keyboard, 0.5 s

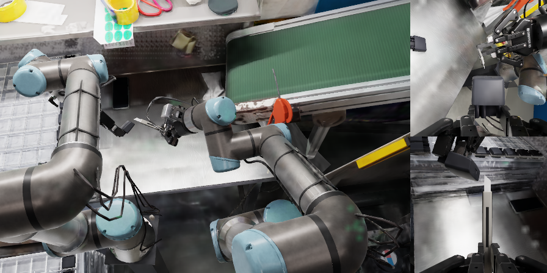R -134 984 626, -57 76 30, 21 -22 95, 13. L -272 931 584, 68 64 -35, 42 -73 -53, 36. Camera 1190, 0 85 52, 100 0 0

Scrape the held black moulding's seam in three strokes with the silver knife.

R> a5 f6 w1 x12 L> x36
